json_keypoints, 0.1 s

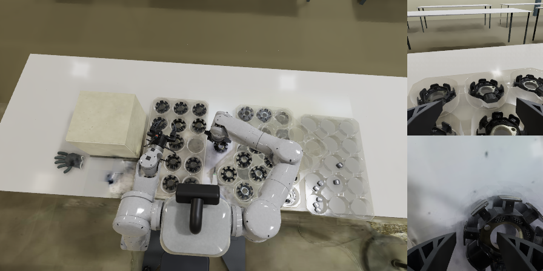R 398 -74 43, -1 0 -100, -30 -95 0, 40. L 459 199 127, 95 -16 -28, -17 -98 -1, 80. Camera 1 -10 1201, 35 1 -94, 7 -100 2
{"right": {"points": [399.1, -73.6, 162.7, 407.5, -45.0, 42.7, 389.4, -102.5, 42.8]}, "left": {"points": [345.3, 218.6, 160.7, 450.0, 149.6, 126.5, 467.5, 248.0, 127.5]}}

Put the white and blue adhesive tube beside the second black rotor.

{"right": {"points": [399.9, -74.4, 171.5, 408.5, -45.7, 51.4, 390.1, -103.2, 51.6]}, "left": {"points": [345.3, 218.8, 160.7, 450.0, 149.7, 126.5, 467.5, 248.1, 127.5]}}
